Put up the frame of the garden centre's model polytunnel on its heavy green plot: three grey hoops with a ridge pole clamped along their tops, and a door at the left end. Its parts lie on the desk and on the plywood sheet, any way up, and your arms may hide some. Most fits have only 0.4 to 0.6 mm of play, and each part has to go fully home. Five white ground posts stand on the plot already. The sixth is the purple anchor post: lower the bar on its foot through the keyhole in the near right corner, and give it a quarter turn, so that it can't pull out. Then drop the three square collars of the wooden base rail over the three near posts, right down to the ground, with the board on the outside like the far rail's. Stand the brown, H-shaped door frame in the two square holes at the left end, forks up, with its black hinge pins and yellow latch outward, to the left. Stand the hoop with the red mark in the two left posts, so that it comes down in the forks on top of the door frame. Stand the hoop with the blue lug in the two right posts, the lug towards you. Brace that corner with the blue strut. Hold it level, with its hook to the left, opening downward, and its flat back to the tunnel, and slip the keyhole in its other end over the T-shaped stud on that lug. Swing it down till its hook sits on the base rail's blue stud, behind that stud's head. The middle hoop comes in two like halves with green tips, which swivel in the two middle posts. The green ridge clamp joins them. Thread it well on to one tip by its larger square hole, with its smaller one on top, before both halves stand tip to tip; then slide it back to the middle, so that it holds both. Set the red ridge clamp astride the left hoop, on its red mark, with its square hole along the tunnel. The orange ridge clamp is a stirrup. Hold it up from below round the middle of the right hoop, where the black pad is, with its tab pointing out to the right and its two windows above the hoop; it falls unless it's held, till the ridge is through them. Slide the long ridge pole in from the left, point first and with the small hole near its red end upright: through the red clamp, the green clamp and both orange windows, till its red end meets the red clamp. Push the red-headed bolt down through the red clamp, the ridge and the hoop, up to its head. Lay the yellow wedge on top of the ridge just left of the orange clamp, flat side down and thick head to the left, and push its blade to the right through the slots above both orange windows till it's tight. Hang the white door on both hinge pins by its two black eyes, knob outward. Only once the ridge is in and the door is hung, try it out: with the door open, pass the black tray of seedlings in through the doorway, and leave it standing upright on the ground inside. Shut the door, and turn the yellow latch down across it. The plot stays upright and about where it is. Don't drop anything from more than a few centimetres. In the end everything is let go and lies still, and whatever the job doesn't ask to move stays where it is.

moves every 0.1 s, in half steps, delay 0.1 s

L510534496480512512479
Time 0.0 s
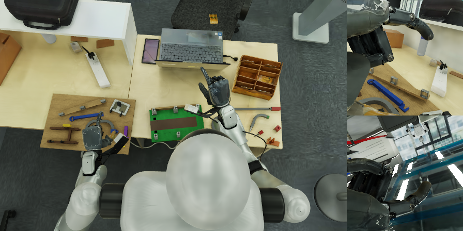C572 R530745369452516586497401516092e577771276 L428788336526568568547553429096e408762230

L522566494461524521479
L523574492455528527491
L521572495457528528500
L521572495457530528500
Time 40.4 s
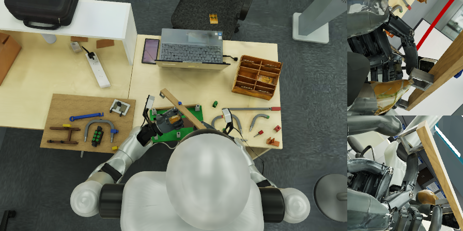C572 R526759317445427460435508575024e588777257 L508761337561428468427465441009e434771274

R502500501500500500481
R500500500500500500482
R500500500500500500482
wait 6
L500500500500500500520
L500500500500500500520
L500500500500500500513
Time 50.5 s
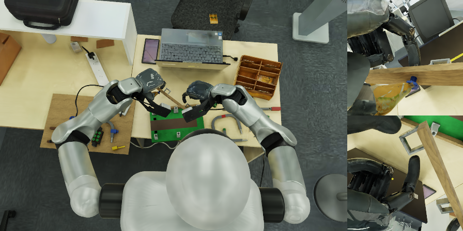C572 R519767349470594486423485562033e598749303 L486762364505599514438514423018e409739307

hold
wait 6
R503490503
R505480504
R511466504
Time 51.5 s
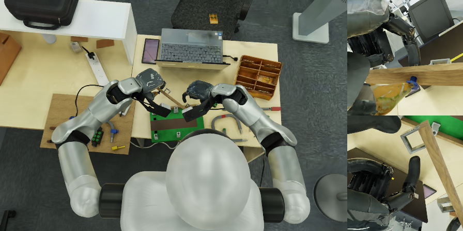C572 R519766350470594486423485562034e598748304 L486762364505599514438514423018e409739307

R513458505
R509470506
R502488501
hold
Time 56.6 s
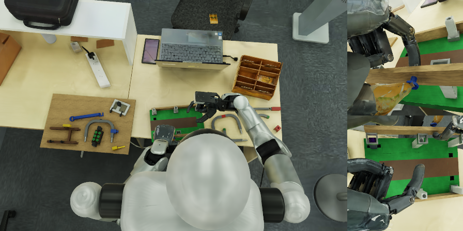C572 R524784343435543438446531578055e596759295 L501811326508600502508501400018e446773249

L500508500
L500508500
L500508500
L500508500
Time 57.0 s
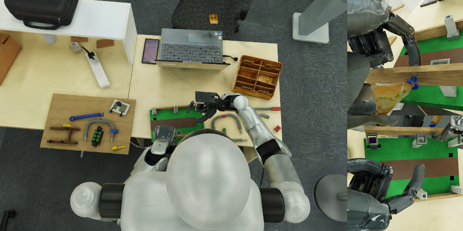C572 R524784343435543438446531578055e596759295 L501812326508600502508501400018e446773249

L500510500
L500512500
L500512500
L499512502500498500490
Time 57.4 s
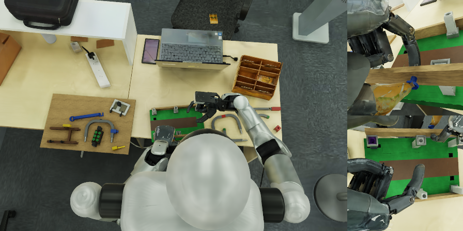C572 R524784343435543438446531578055e596759295 L501814326508600502508501400018e446773249

L499514502
L499514502
L499508502
L499508502
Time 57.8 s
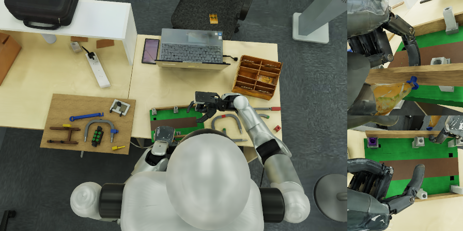C572 R524784343435543438446531578055e596759295 L501816326508600502509501400018e446773249

L499510502
L499512502
L499508502
L499508502
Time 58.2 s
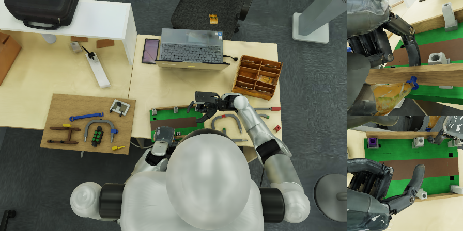C572 R524784343435543438446531578055e596759295 L501818326508600502509501400018e446773249

L499510502
L499512502
L499508502
L499506504
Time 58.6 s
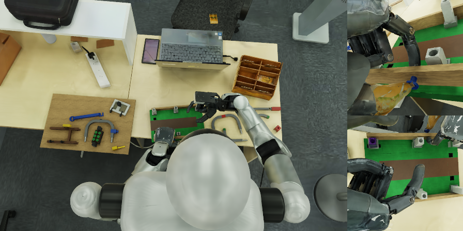C572 R524784343435543438446531578055e596759295 L501820326508600502509501400018e446773249

L500510504
L499512502
L499506502
L499506504
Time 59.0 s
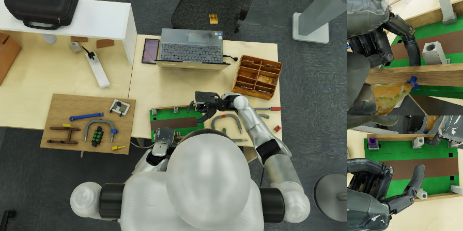C572 R524784343435543438446531578055e596759295 L501822326508600502509501400018e446773250

L499510504
L499510504
L500508504
L500506504
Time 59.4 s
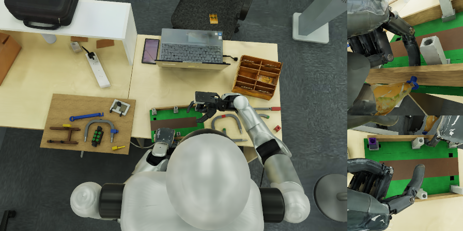C572 R524784343435543438446531578055e596759295 L501824326508600502509501400018e446773250

L499506502
L500500500
hold
hold
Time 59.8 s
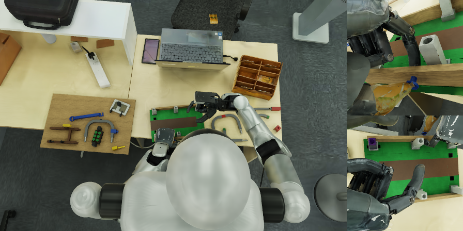C572 R524784343435543438446531578055e596759295 L501824327509600502509501400018e447773250

hold
L500502500500500500529
L500500500500500500529
L500500500500500500520
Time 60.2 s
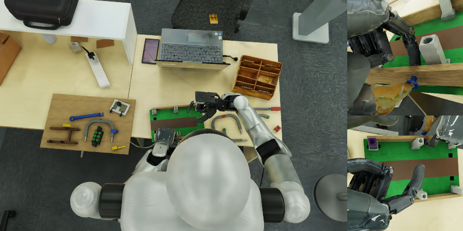C572 R524784343435543438446531578055e596759295 L501824327508600502509501400027e447773250

L500500500500500500506
hold
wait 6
L497478512
L494456521
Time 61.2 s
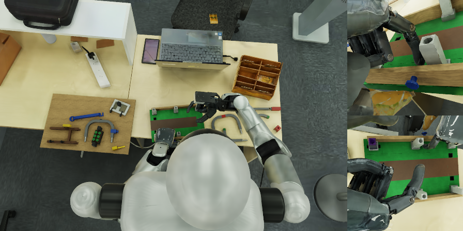C572 R524784343435543438446531578055e596759295 L501823327508600502509501400037e446773250

L458434529502502505487
L424428530502504512487
L391448532502508516494
L375468532501510520500
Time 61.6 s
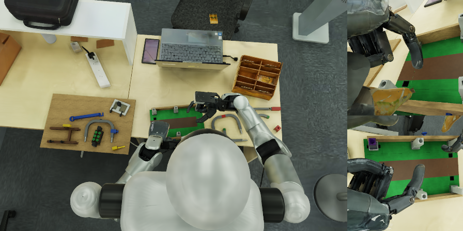C572 R524784343435543438446531578055e596759295 L491811332504600501506501400030e440773252

L365484532502510522500
L366488535502510522500e413486519
L365498532501510524500e410480520
L366502533502510522500
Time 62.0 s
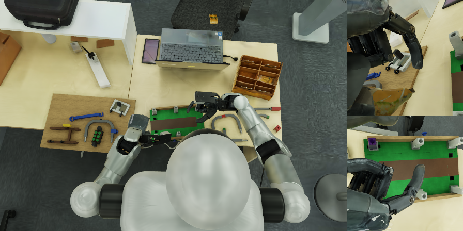C572 R524784343435543438446531578055e596759295 L466808338490600501498501400029e424772256

L365510532502510522500
L360516533501510524500
L363524532499510523500
L365528532501510524500
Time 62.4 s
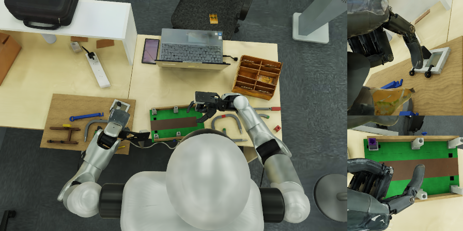C572 R524784343435543438446531578055e596759295 L441811344477597503490501400029e407766260

L381546528500508522500
L397562521500506517500
L444538512501504509500
L478508506e487488512
